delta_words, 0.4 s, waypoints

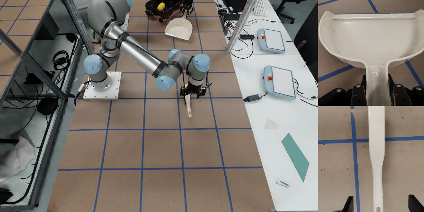R 190 850 517, 0 100 0, 100 0 -1, 79. L 226 909 1406, -21 84 -51, -92 0 38, 30. Camera 1007, 0 88 48, 100 1 0

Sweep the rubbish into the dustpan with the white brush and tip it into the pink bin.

R right 0 open 1 L right 5 down 36 near 10 tipnear 2 cw 1 tipleft 1 close 30
